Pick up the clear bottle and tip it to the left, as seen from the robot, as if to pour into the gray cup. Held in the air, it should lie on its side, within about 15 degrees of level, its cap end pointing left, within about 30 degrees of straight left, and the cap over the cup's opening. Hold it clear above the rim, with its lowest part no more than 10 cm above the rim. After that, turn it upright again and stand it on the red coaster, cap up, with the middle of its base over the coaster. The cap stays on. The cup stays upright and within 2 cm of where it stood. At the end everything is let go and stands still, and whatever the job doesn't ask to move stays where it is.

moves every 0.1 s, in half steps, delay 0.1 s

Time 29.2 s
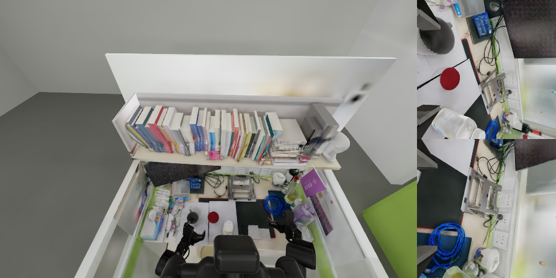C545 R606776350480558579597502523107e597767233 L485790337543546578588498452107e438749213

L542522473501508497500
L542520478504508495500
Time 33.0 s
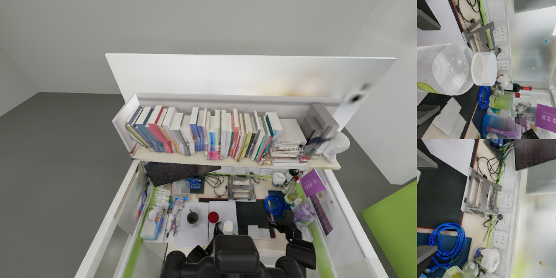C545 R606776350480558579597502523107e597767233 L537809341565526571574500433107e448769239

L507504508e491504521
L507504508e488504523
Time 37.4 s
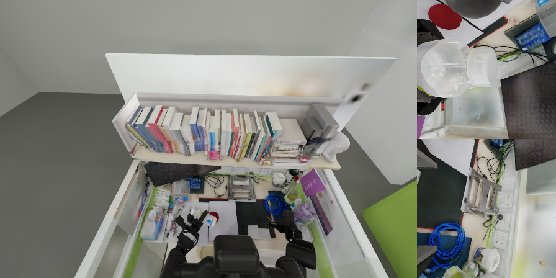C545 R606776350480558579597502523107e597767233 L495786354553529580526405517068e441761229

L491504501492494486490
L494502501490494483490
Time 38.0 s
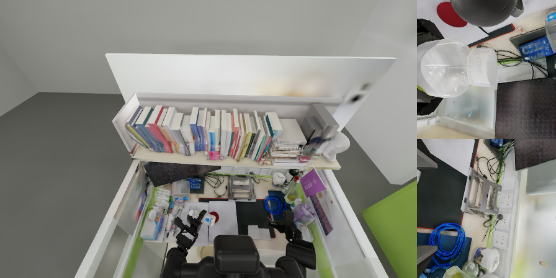C545 R606776350480558579597502523107e597767233 L494786354553528580514404524068e440761229

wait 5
L509500508505502509490
L517502518508504518490
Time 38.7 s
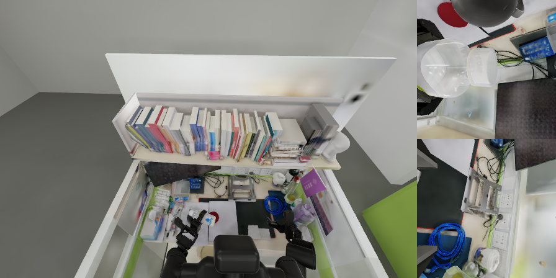C545 R606776350480558579597502523107e597767233 L494786354553528580515404524068e440761229

L520500523512506525490
L517500520517508529490
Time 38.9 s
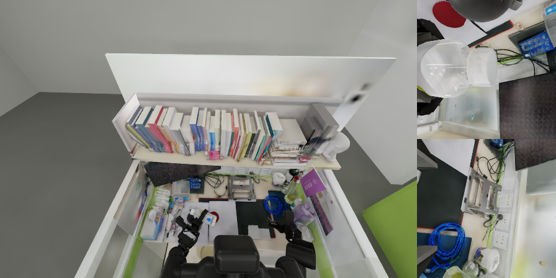C545 R606776350480558579597502523107e597767233 L496787356552529580523405520068e440762231

L517502518519508533490e486508527
L518502519517506534490
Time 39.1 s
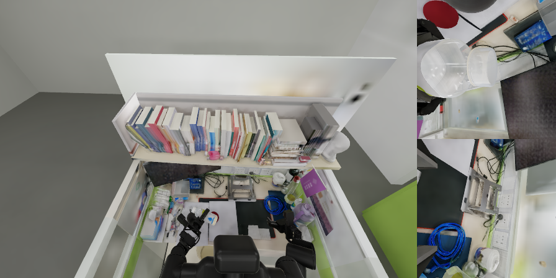C545 R606776350480558579597502523107e597767233 L497787358551530581534407513068e440763233

L520502518517506534490
L518502519517506534490
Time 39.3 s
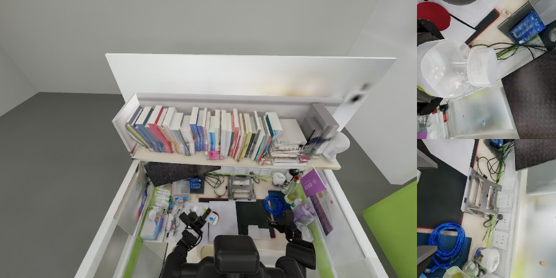C545 R606776350480558579597502523107e597767233 L499787359549531582546411506068e439764236

L516506519516504532490
L516506519516504532490
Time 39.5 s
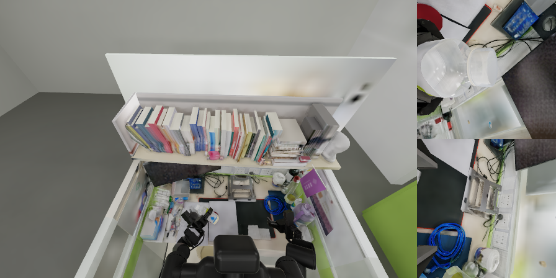C545 R606776350480558579597502523107e597767233 L501788361546532583557418500068e439765238

L516510516516504535490
L515508517516502535490
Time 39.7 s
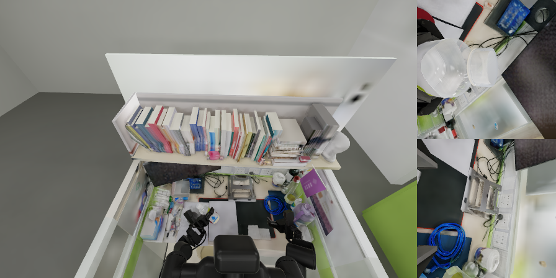C545 R606776350480558579597502523107e597767233 L502788362544532584564423496068e439766240

L514510515517502534490
L514512515517502534490
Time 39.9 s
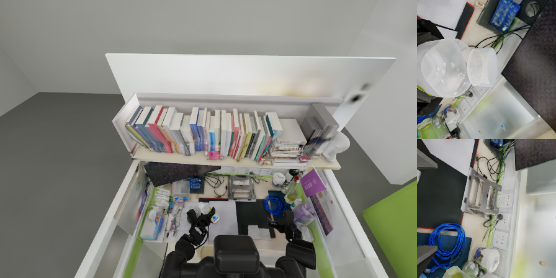C545 R606776350480558579597502523107e597767233 L503790364540533586575435490068e439767242

L515516514516502535490
L514514515516502535490
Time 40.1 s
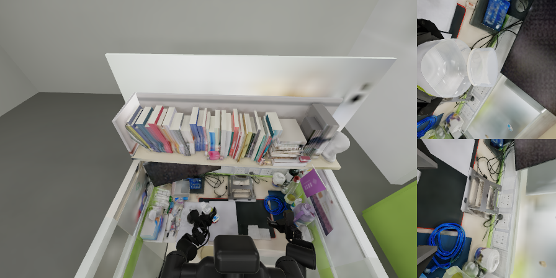C545 R606776350480558579597502523107e597767233 L505791365536532587583446485068e440767244

L513516514515502533490
L510518513516500535490
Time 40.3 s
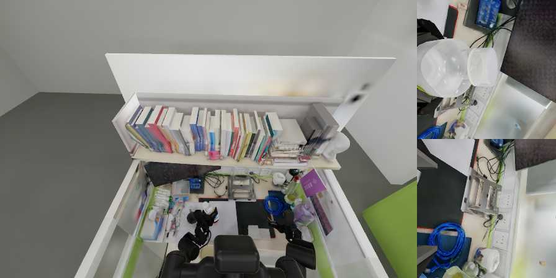C545 R606776350480558579597502523107e597767233 L506792366534532589588455483068e440768246

L509520511516500535490
L511520510516500535490
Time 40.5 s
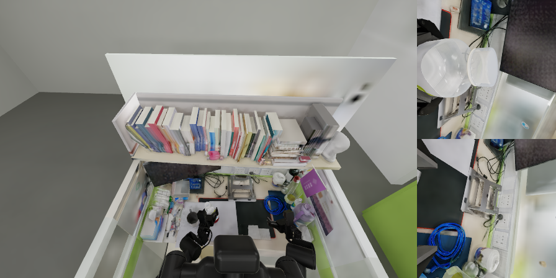C545 R606776350480558579597502523107e597767233 L506794368530531590593468480068e440769248

L508524509514500536490
L508528509514500536490
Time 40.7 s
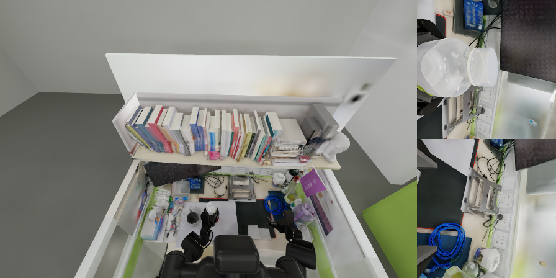C545 R606776350480558579597502523107e597767233 L507797369525529592596484479068e441769251

L507528508510500522490e518508511
L505526504504500507490e517506502
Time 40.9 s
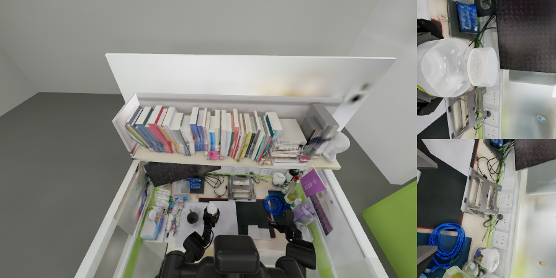C545 R606776350480558579597502523107e597767233 L508799369522528593598495478068e441770252

L500522504
L499518503
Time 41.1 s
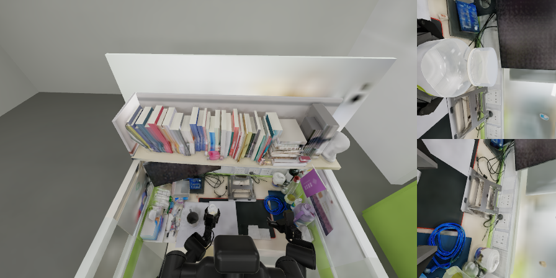C545 R606776350480558579597502523107e597767233 L509802369522527594598498478068e443771252

L500512504501498502490
L500510504
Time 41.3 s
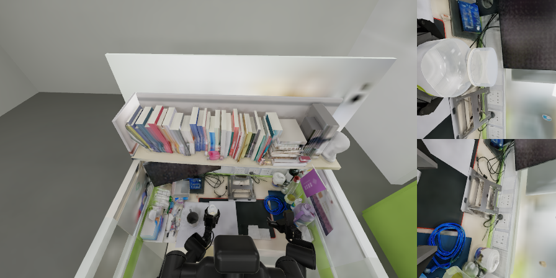C545 R606776350480558579597502523107e597767233 L509804369521527594598498478068e444771252

L500510504502500503490
L500508504
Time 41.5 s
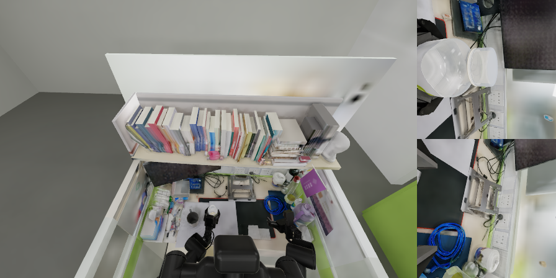C545 R606776350480558579597502523107e597767233 L509805370521527594598499479068e444771253

L500508504
L500504504
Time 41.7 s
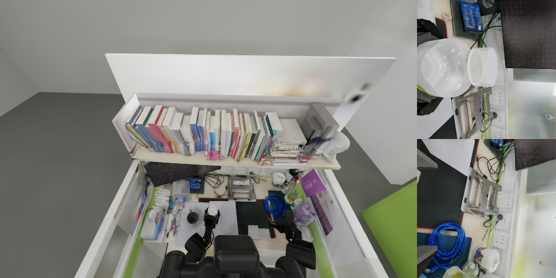C545 R606776350480558579597502523107e597767233 L509807370521527594598500478068e445771253

hold
hold
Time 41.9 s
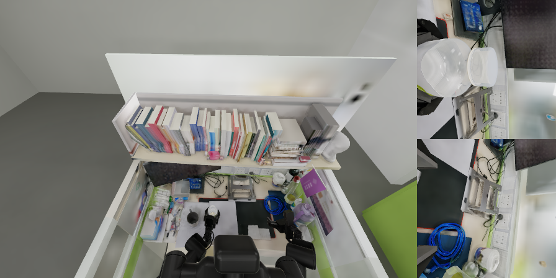C545 R606776350480558579597502523107e597767233 L509807370521527594598500478068e445771253

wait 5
L500504500
L500508500
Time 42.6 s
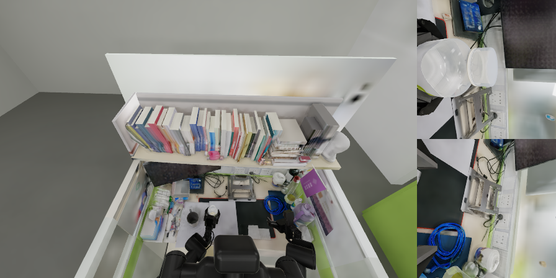C545 R606776350480558579597502523107e597767233 L509807370521527594598500478068e445771253

L500512500
L500510500
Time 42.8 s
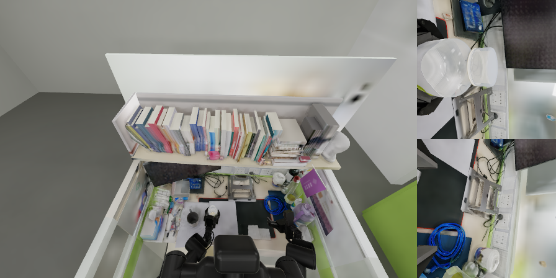C545 R606776350480558579597502523107e597767233 L509808370521527594598500478068e445771253

L500510500
L502510499
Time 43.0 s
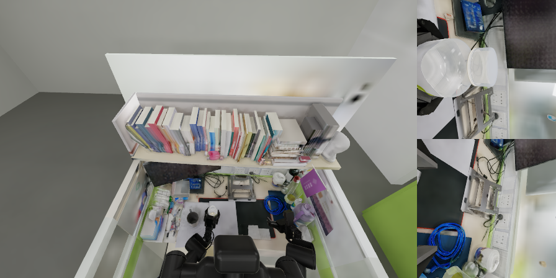C545 R606776350480558579597502523107e597767233 L509809370521527594598500478068e446771254

L502510499
L501514497e494500510
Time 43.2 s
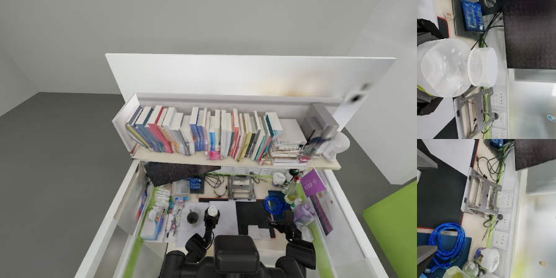C545 R606776350480558579597502523107e597767233 L509809370521526594598500479068e446772254

L500500500
L500500500500500500490
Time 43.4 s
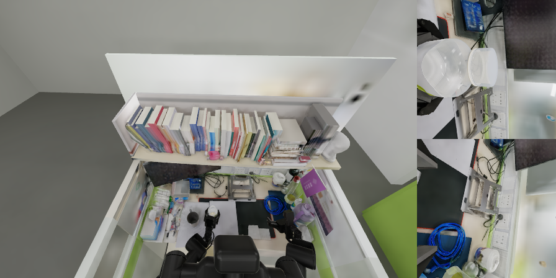C545 R606776350480558579597502523107e597767233 L509809371521525595598500479068e446772254

hold
hold
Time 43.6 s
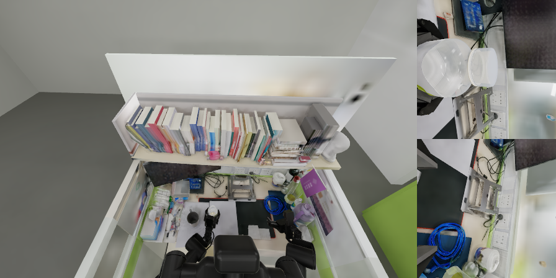C545 R606776350480558579597502523107e597767233 L509809371521525594598500479068e445771255

hold
hold
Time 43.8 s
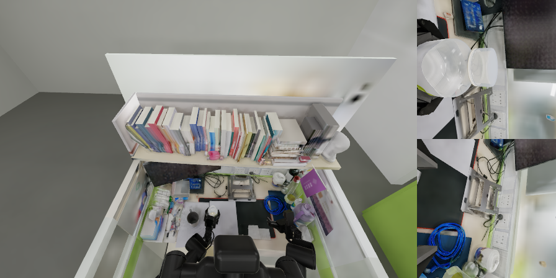C545 R606776350480558579597502523107e597767233 L509809371521525595598500479068e445771255

L499502498500500500540
L499502498500500500540
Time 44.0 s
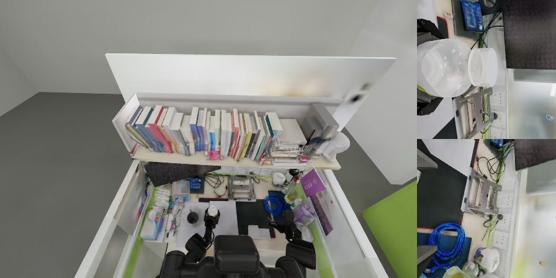C545 R606776350480558579597502523107e597767233 L509809371521525595598500479069e445771255

L500502500500500500535
L500502500500500500517
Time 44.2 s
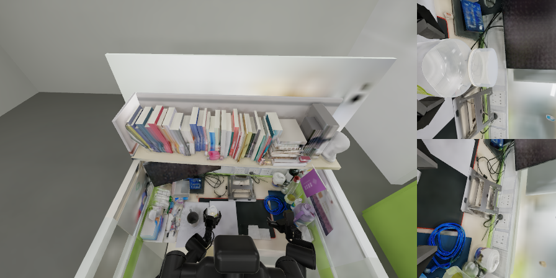C545 R606776350480558579597502523107e597767233 L509809371521525595598500479096e445771255

hold
hold
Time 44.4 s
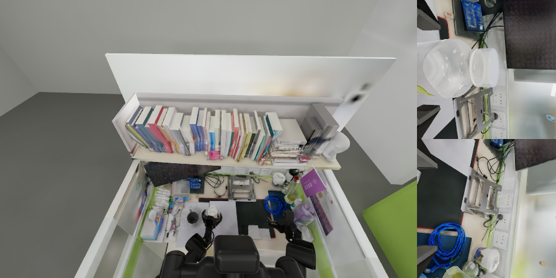C545 R606776350480558579597502523107e597767233 L509810371521525595598500479107e445771255

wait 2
L496492477
L491486457
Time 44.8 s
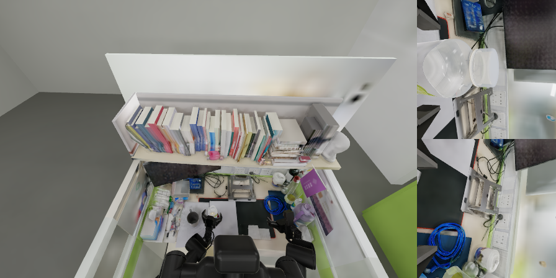C545 R606776350480558579597502523107e597767233 L509809370521525595598500479107e445771254

L487482443
L489480446
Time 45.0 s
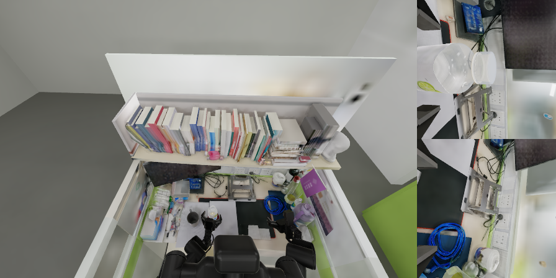C545 R606776350480558579597502523107e597767233 L508807365521525595598500479107e442770251

L492480454
L492486463
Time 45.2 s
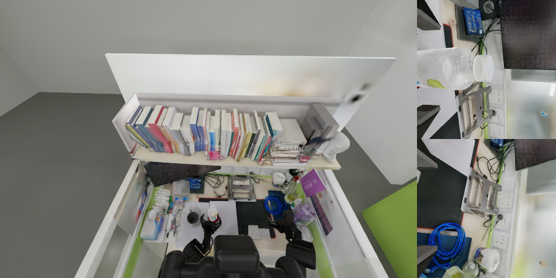C545 R606776350480558579597502523107e597767233 L507805361521525595598500479107e440768247

L491476457
L490466450
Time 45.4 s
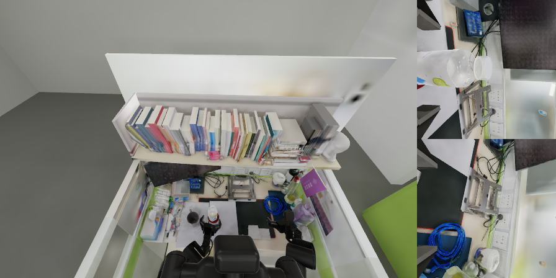C545 R606776350480558579597502523107e597767233 L506803357521525595598500479107e437767245

L493478467
L496494489
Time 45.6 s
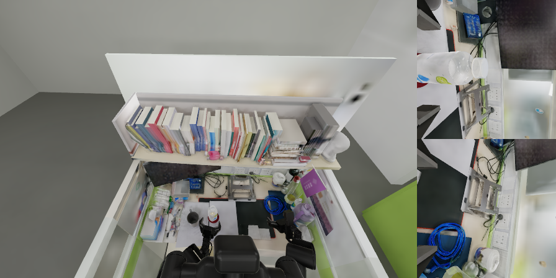C545 R606776350480558579597502523107e597767233 L505800352521525595598500479107e435765242

hold
hold
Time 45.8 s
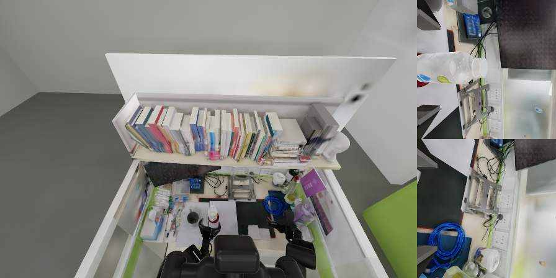C545 R606776350480558579597502523107e597767233 L505799352521525595598500479107e434764241

hold
hold
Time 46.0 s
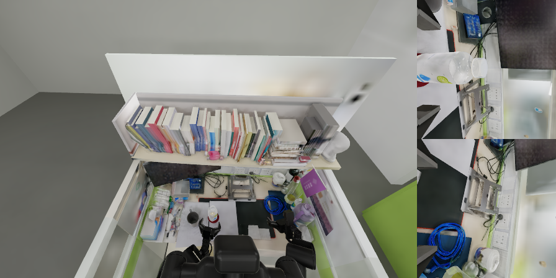C545 R606776350480558579597502523107e597767233 L505799352521525595598500479107e434764241

hold
hold
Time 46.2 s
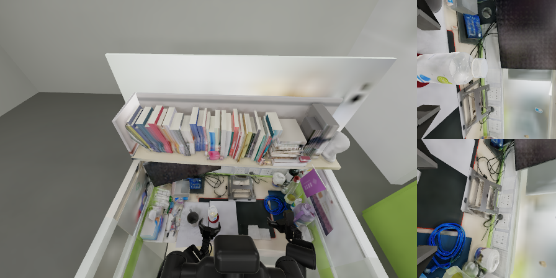C545 R606776350480558579597502523107e597767233 L505799352521525595598500479107e434764241

hold
hold
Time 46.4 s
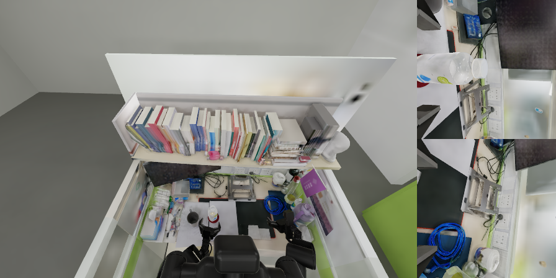C545 R606776350480558579597502523107e597767233 L505799352521525595598500479107e434764241

hold
hold
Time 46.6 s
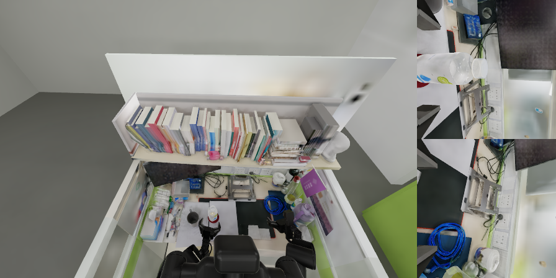C545 R606776350480558579597502523107e597767233 L505799352521525595598500479107e434764241

hold
hold
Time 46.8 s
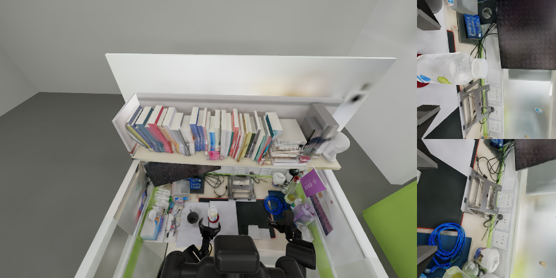C545 R606776350480558579597502523107e597767233 L505799352521525595598500479107e434764241

done
